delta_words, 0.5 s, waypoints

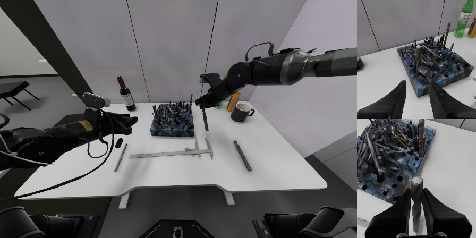R 116 271 379, -26 82 51, 93 6 38, 16. L -181 254 275, 38 43 82, 91 0 -42, 32. Camera 456, 0 68 73, 100 0 0

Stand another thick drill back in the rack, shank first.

R left 67 up 40 away 53 tipaway 17 ccw 5 tipleft 8 close 16 L right 0 open 1
